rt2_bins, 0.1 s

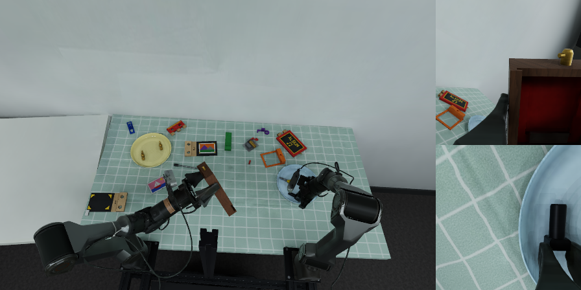R 252 -313 24, 8 16 -98, 89 -46 0, 17. L 181 55 299, 57 -80 22, -75 -38 54, 86. Camera -141 30 1025, 53 1 -85, 6 -100 3

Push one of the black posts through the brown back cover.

0 129 128 130 128 128 128 240 128 128 128 128 128 128 66
